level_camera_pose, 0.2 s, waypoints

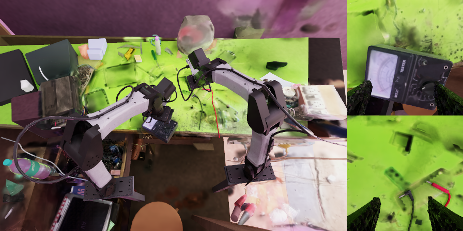R 87 726 554, -16 89 43, 93 -1 38, 60. L -79 735 378, 3 98 21, 94 4 -33, 78. Camera 839, -2 89 46, 100 2 0
R522682388484589543593499538060 L480684345503598521594504467078

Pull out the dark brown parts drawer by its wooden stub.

R522682388483589542592499538060 L486681341513591539587509451073
